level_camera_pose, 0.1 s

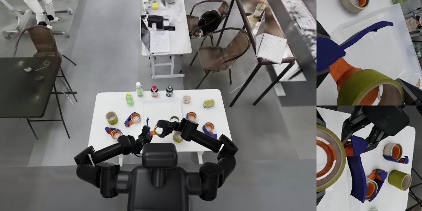R -18 1291 517, -66 73 17, 6 -17 98, 90. L -102 1339 491, 25 73 64, 91 6 -42, 43. Camera 1474, -2 87 49, 100 2 0
R495823379434573517506483598090 L474835373525573564591506458043

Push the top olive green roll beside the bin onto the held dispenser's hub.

R495823380434573517506482598049 L474835373525573564591506458000
